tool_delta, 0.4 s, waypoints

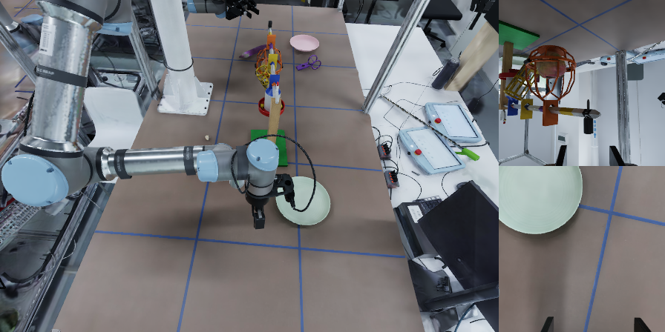R 33 790 358, -1 100 -5, 12 -4 -99, 87. L 32 631 1365, 69 14 -71, 71 0 70, 50. Camera 996, 1 82 57, 100 -2 0

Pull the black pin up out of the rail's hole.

L499505599500500500499
